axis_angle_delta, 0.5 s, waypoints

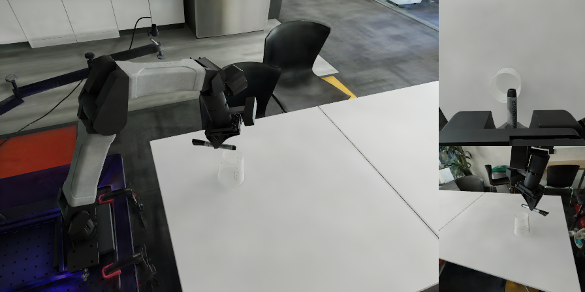R 410 119 170, 26 -14 -95, -49 -87 0, 13. Camera 211 -426 773, 25 64 -73, 94 -34 2

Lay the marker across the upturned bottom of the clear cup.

position: 5.2 -1.6 -1.8; rotation: -0.03 -0.01 1.00 29.3; gripper: 0.7
